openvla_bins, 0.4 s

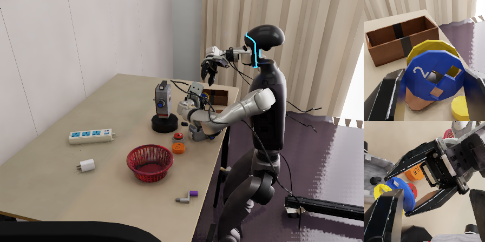R 110 -175 1336, -18 85 -49, -63 -48 -60, 45. L 91 -101 1341, 48 -30 82, 85 37 -37, 38. Camera 756, 0 -86 -51

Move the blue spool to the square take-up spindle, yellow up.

127 142 145 99 130 134 139 128 123 124 147 126 105 1
